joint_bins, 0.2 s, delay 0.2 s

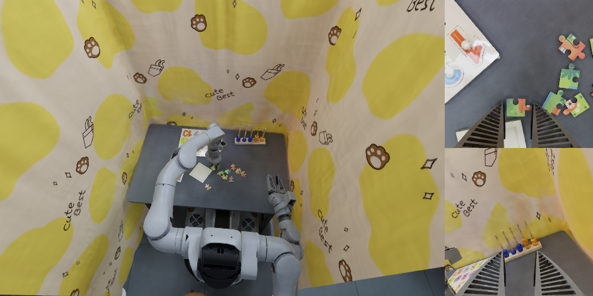R joints -141 -3 23 -153 44 -24 7, 426 -262 213, 97 16 -17, 7 -91 -41, 47. L joints -11 2 127 -45 -107 68 -14, 563 83 23, 0 0 -100, -65 -76 0, 41. Camera -159 3 1384, 54 2 -84, 8 -100 2

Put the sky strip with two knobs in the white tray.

128 128 128 128 128 128 128 101 126 125 137 128 121 124 126 89
